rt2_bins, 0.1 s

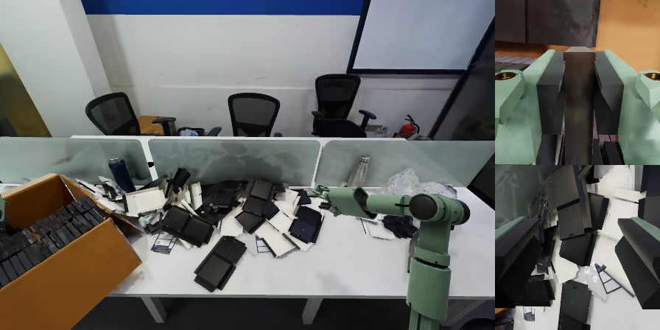R 632 -239 298, 70 36 -62, -27 -68 -69, 46. L 611 899 223, 7 15 -99, 89 -46 0, 14. Base. Camera 99 -1 821, 82 0 -58, 1 -100 0

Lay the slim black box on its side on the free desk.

0 126 135 129 132 129 127 101 128 127 148 128 128 128 218 128 128 128
